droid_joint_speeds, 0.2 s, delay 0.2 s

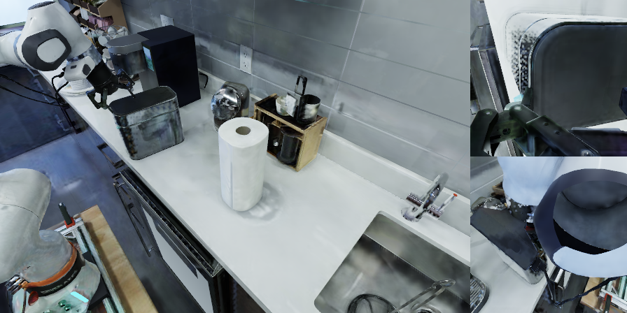R joints -29 -50 66 -133 36 120 111, 376 332 219, 32 -5 -95, 94 -7 32, 88. Camera 163 -527 698, 48 56 -68, 76 -65 0

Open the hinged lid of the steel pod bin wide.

[-0.03, 0.01, -0.01, 0.05, -0.02, -0.03, 0.00, 0.00]
